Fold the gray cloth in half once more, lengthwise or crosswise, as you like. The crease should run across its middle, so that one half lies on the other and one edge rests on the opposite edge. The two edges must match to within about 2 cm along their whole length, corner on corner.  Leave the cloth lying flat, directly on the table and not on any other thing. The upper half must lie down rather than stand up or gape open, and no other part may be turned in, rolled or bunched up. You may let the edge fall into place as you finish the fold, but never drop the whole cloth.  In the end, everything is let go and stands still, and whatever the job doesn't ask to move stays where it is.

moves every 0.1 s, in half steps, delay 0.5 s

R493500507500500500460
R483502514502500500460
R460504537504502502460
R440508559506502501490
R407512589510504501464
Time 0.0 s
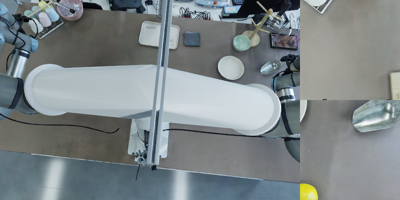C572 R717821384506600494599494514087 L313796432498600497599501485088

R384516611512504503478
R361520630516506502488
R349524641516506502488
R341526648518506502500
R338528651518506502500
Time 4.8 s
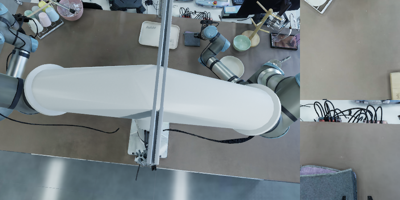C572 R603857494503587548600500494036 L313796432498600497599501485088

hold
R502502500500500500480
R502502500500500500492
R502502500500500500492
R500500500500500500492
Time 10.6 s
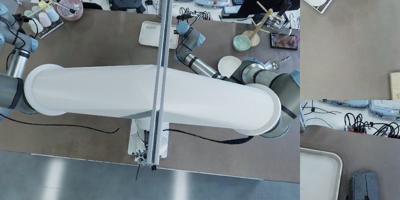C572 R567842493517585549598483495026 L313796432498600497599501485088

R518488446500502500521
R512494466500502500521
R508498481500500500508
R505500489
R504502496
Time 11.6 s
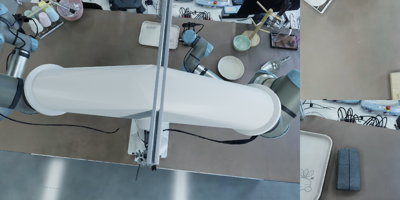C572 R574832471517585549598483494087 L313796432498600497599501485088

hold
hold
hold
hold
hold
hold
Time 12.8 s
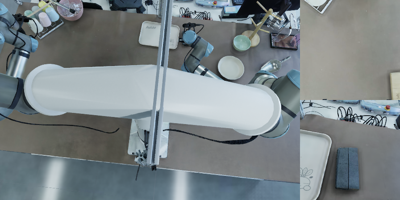C572 R575832470518585549598483495087 L313796432498600497599501485088

done
